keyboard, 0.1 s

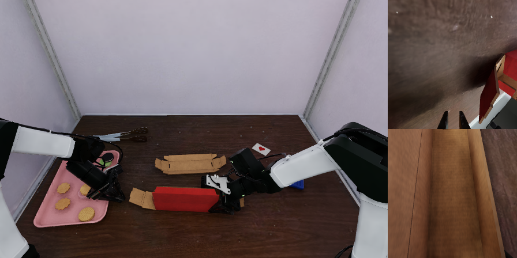R 60 651 404, -71 70 3, 5 0 100, 62. L -242 637 408, 62 77 -16, 79 -61 11, 12. Camera 665, 0 64 77, 100 0 0

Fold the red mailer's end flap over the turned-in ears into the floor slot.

R> x3 L> d12 w3 l2 z2
